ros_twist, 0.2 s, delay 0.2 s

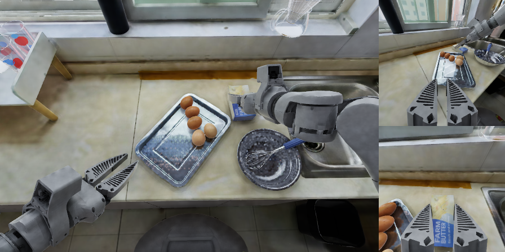R 705 -188 38, 67 11 -74, 9 -99 -6, 71. L 459 164 87, 69 -45 -57, -55 -84 0, 29. Base. Camera 322 4 560, 46 -1 -89, -2 -100 0

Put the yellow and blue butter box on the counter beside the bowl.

right_twist: {linear: {x: 0.000, y: 0.000, z: 0.000}, angular: {x: 0.00, y: 0.00, z: 0.00}}
right_gripper: {position: 0.083}
left_twist: {linear: {x: 0.000, y: 0.000, z: 0.000}, angular: {x: 0.00, y: 0.00, z: 0.00}}
left_gripper: {position: 0.030}
cmd_vel: {linear: {x: 0.000, y: 0.000}, angular: {z: 0.00}}
